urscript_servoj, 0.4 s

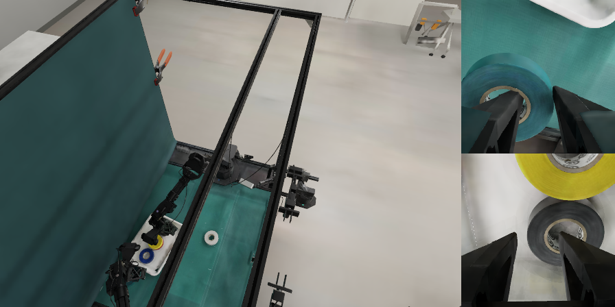R joints -20 36 -19 1 72 -13, 174 9 35, -1 -1 -100, 99 -13 -1, 32. L joints 45 -15 33 -1 72 28, 188 282 129, -1 0 -100, -95 -30 1, 22. Camera -314 368 1459, 17 -55 -82, -95 -30 0
servoj([-0.3565, 0.6222, -0.3235, 0.0097, 1.2649, -0.2313]) # right
rq_move(130) # right
servoj([0.7862, -0.2572, 0.5737, -0.0118, 1.2510, 0.4931]) # left
rq_move(168) # left

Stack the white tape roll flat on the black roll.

servoj([-0.2468, 0.4527, -0.2611, 0.0030, 1.3530, -0.1983]) # right
rq_move(102) # right
rq_move(255) # left
